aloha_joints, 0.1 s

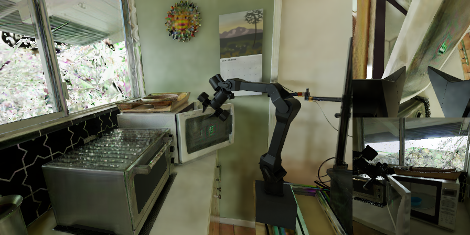R joints -32 78 83 -47 2 66, 323 -210 282, 61 -42 -67, -74 -1 -67, 37. Camera 103 754 499, 38 -90 -22, -92 -37 -7
[-0.566, 1.368, 1.448, -0.813, 0.032, 1.156, 0.44]

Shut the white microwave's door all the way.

[-0.607, 1.415, 1.491, -0.811, -0.053, 1.081, 0.45]
